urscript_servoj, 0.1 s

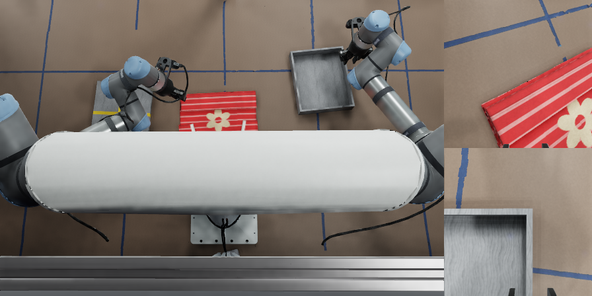R joints 63 -73 82 -74 128 31, 595 -529 92, 0 0 -100, 10 -100 0, 36. L joints -38 -112 -96 -125 -123 -51, 437 175 107, 1 -39 -92, -39 -85 35, 37. Camera -155 -6 1602, 25 1 -97, -1 -100 -1
servoj([1.0989, -1.2672, 1.4390, -1.2866, 2.2375, 0.5407]) # right
rq_move(150) # right
servoj([-0.6672, -1.9582, -1.6834, -2.1838, -2.1534, -0.8953]) # left
rq_move(149) # left

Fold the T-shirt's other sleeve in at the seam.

rq_move(152) # right
servoj([-0.6452, -2.0981, -1.6048, -2.0014, -2.0966, -0.5085]) # left
